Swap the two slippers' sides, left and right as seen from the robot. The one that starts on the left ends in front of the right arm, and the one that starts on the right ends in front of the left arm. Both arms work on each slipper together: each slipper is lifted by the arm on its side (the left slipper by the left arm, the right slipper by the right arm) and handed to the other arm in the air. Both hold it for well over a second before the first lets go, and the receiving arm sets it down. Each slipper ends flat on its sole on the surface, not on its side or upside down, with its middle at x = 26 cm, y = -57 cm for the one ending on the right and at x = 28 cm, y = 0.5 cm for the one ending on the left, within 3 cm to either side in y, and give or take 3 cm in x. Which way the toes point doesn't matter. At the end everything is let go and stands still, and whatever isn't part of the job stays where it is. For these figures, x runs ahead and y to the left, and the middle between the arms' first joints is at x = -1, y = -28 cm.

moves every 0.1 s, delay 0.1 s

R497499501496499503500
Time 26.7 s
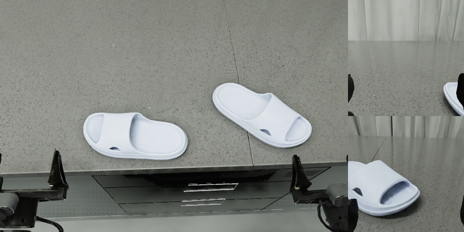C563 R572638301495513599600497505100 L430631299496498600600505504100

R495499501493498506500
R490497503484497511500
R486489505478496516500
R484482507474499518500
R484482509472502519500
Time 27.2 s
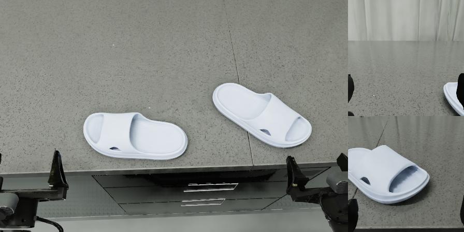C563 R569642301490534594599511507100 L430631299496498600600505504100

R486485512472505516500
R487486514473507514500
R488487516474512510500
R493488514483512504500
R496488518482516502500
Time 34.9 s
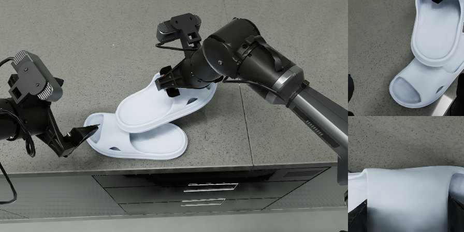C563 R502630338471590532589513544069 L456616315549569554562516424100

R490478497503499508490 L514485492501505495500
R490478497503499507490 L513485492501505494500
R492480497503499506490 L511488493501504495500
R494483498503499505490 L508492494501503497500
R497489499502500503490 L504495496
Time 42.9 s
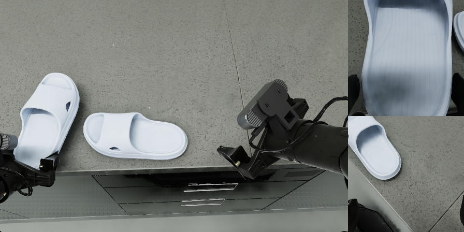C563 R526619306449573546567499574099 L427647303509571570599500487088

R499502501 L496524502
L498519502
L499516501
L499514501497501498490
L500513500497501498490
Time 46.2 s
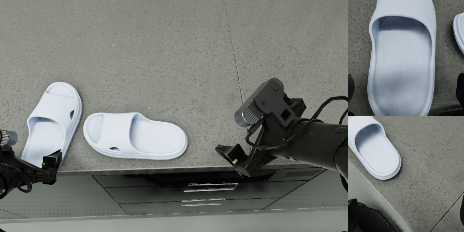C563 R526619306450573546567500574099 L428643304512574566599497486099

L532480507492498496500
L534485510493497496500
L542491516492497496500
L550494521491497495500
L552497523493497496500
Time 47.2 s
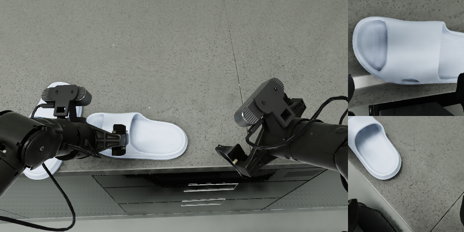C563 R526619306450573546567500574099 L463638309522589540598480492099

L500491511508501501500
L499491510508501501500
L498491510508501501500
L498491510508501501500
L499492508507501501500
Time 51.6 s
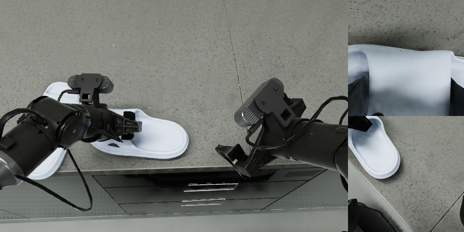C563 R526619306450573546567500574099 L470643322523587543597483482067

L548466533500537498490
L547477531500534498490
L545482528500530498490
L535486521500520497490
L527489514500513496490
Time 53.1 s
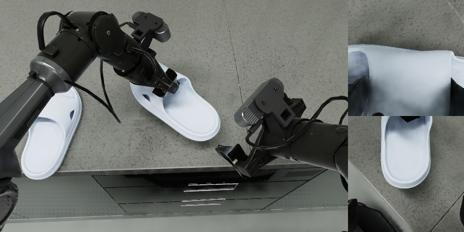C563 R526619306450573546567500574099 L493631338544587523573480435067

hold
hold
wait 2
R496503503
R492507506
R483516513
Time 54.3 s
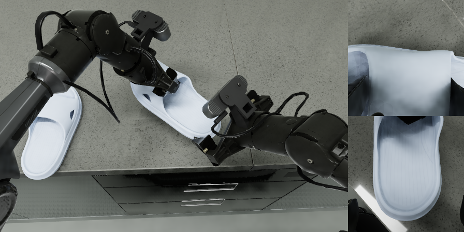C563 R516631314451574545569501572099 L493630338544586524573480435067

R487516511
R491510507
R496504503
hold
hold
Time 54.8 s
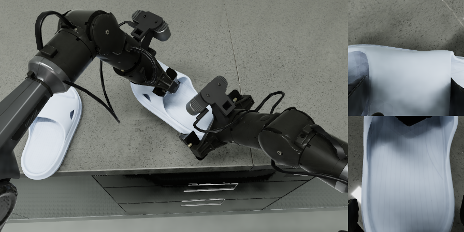C563 R511638319451574546569501572099 L493630338544586524573480435067

R501498499
R501498499
R501497499
R501496499
R501496500
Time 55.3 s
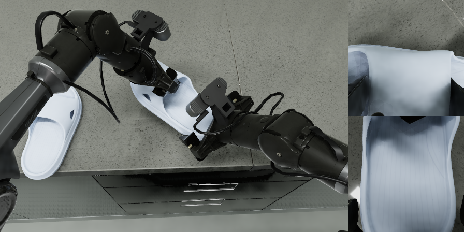C563 R511638319451574546569501572099 L493630338544586524573480435067

R500497500
hold
hold
hold
R500500500500500501460
R500500500500500500460
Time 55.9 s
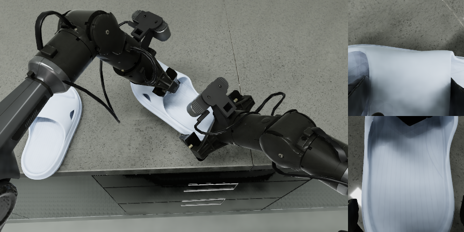C563 R511638319450573547569500573089 L493630338545586524573480435067

R500500500500500500460
R500500500500500500460
R501500500500500500460
hold
hold
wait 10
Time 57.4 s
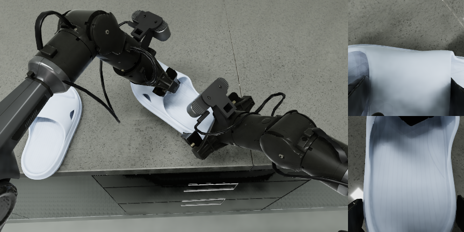C563 R511638318450573546569501573088 L493630338545586524573480435067

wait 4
L500500500500500500534
L500500500500500500534
L500500500500500500527
L500500500500500500508
R499499501
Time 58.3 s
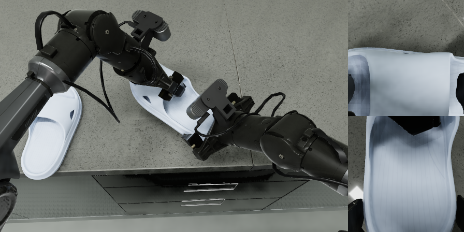C563 R511638318450573546567499574088 L493630338545586524573480435099

hold
hold
L495492498
L490483495
L478468483504498499500
L469458473507497497500
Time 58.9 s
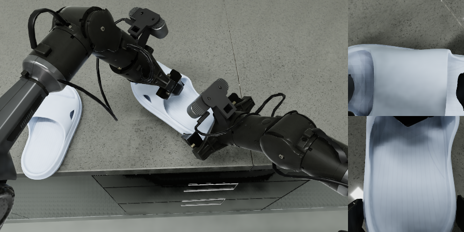C563 R511638318450573546569500573088 L491627337545586525573481435100

R509499499500502500490 L465463466508496497500
R519499497500504500490 L466475464507497498500
R542502492500510500490 L476490472504498498500
R561506488499515499490 L485498481
R574511486499522499490 L494504491
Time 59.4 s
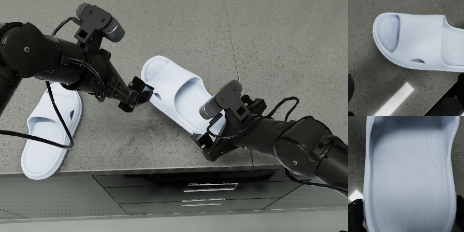C563 R519637317452572550573501568088 L478611325547580538575486436100

R578514485499526498490 L499507498
R580518486499529498490 L501509501
R580521486498530498490 L501510502
R576526486498527498490 L502509502
R571529486497524497490 L502509502
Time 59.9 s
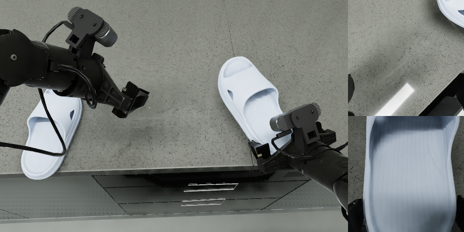C563 R551640311475571566594501535088 L476610323547579538575486436100

R553529488497517498490 L502508503
R538527491497511498490 L501507503
R524525494497506499490 L501505503
R516523496497504500490 L501502502
R509523497497503501490
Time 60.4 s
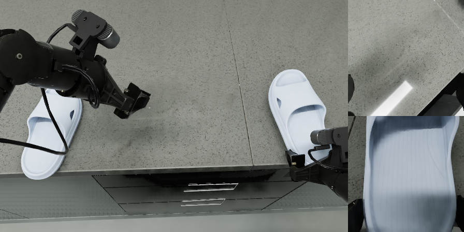C563 R571649307491571569599499513088 L477612323547581536575484436100

R506523498497503501490
R503522499497502502490
R502520499497501502490
R500518499497501502490
R499517499496501502490
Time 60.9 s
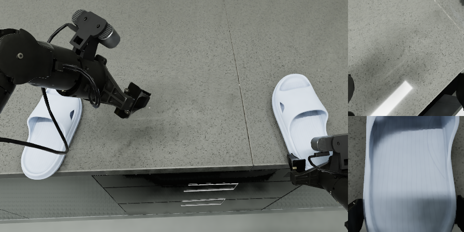C563 R573653306493569572599497512088 L477613323547580536575484436100

R499514499495501503490
R498513498494500503490
R497512497494500503490
R498512497494500503490
R498512497494501503490
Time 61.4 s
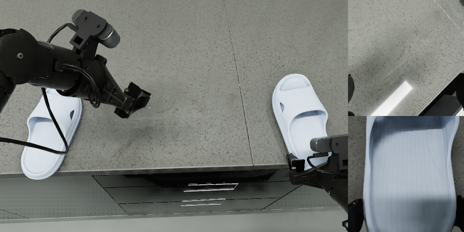C563 R573654307494569572599497511088 L477612323547580536575484436100

R498510497495500502490
R498507498497500502490
R499504498
R498502499
hold
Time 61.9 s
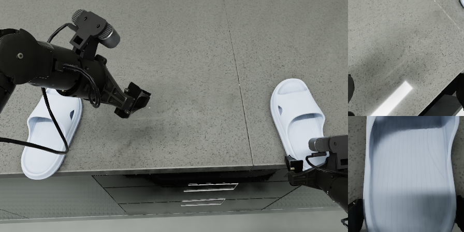C563 R573657306493572569599500511088 L477612323547580536575484436100

hold
R500501499500500500514
R500501499500500500513
R500500500500500500510
hold
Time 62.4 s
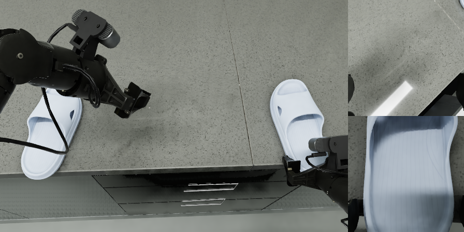C563 R573657306493572569599500510099 L477612323547580536575484436100

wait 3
R500492499
R500485499
R500466498
R501451498
R502448497
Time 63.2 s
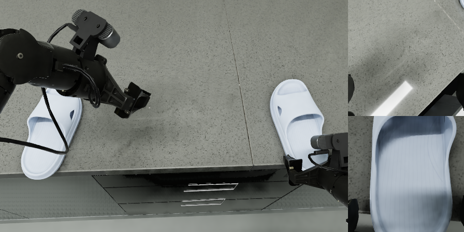C563 R572652306491573568599501512099 L477612323547580536575484436100

R503453496
R502465497
R502474498
R502484499
R502490500
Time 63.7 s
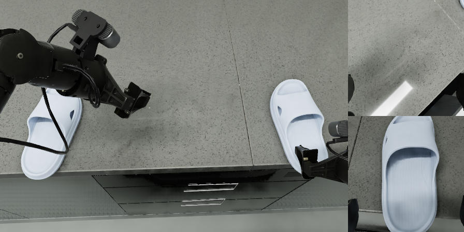C563 R572637305492573568599501511099 L477612323547580536575484436100

R502493500
R502493501
R502493501
R502493501
R502494501
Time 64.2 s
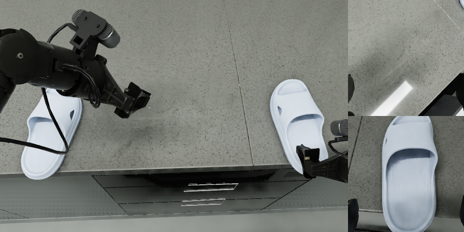C563 R572636305492573568599501511099 L477612323547580536575484436100

R501497501
R501498500
hold
hold
hold
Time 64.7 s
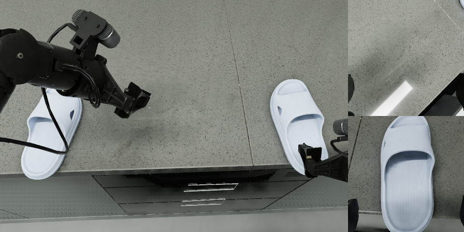C563 R573635305493572569600500510099 L477612323547580536575484436100

hold
hold
hold
hold
hold
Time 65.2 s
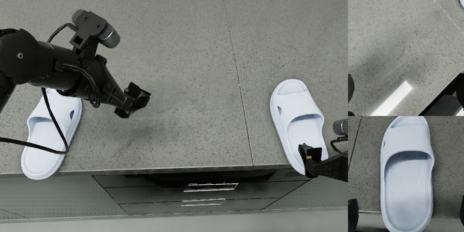C563 R573635305493572569599500510099 L477612323547580536575484436100

hold
hold
hold
hold
hold
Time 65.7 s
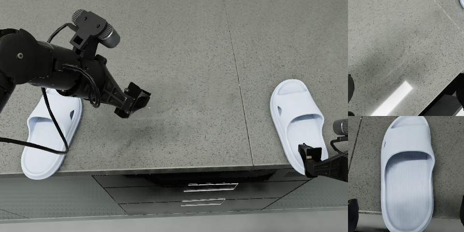C563 R573635305493572569599500510099 L477612323547580536575484436100

hold
hold
hold
hold
hold
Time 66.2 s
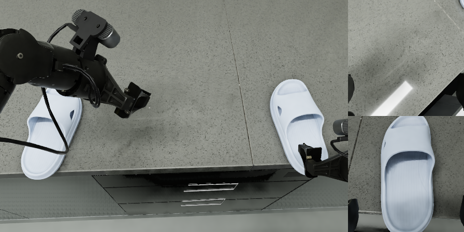C563 R573635305493572569599500510099 L477612323547580536575484436100

done
